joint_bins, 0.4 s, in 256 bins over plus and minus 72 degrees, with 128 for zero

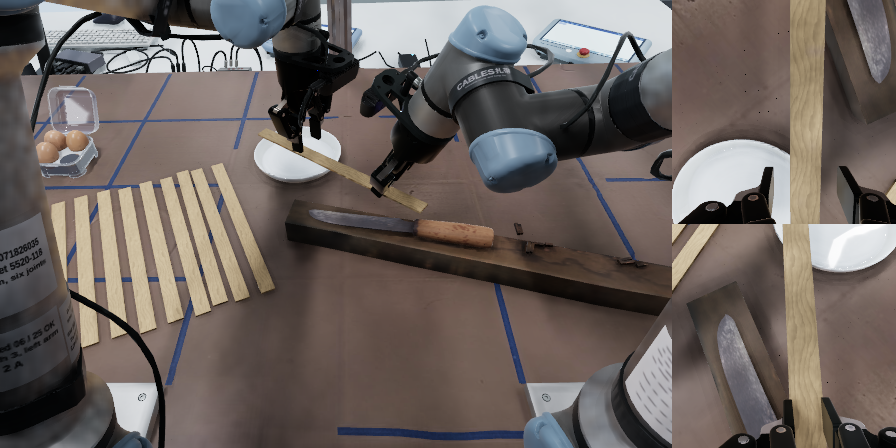R joints 104 -86 133 -158 -75 -36, 422 -66 107, 26 33 -91, 79 -61 0, 23. L joints -108 -110 -98 -62 90 -251, 523 63 128, 0 0 -100, -79 61 0, 45. Camera -149 -14 601, 70 3 -71, 2 -100 -3

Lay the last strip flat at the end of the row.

128 128 128 128 128 128 0 128 128 127 129 128 128 17
